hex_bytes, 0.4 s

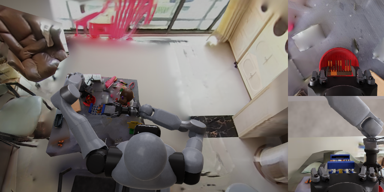R -269 1051 529, -100 0 8, 8 0 100, 71. L -454 1232 702, 0 100 0, -48 0 -88, 59. Camera 1291, 1 86 52, 100 -1 0

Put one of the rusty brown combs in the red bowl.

8008008008008008006427FF8008A17FA7F98087F6
